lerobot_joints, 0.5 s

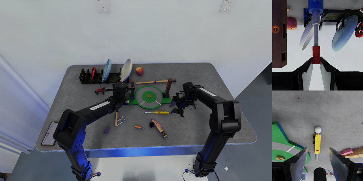R joints 1 106 74 -53 -29 95, 353 -210 58, 5 48 -88, -100 6 -3, 42. L joints -29 101 65 15 -29 170, 486 118 186, 94 1 -34, -2 100 -1, 14. Camera -106 49 832, 63 -3 -78, -4 -100 1
{"right_j1.pos": 1.0, "right_j2.pos": 106.0, "right_j3.pos": 74.2, "right_j4.pos": -52.5, "right_j5.pos": -28.9, "right_j6.pos": 95.0, "right_grip.pos": 46, "left_j1.pos": -29.5, "left_j2.pos": 101.1, "left_j3.pos": 64.5, "left_j4.pos": 15.0, "left_j5.pos": -29.3, "left_j6.pos": 169.6, "left_grip.pos": 15}

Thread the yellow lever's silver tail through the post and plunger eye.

{"right_j1.pos": 1.0, "right_j2.pos": 106.0, "right_j3.pos": 74.2, "right_j4.pos": -52.5, "right_j5.pos": -28.9, "right_j6.pos": 95.0, "right_grip.pos": 46, "left_j1.pos": -29.4, "left_j2.pos": 103.6, "left_j3.pos": 61.4, "left_j4.pos": 20.5, "left_j5.pos": -29.1, "left_j6.pos": 169.7, "left_grip.pos": 0}
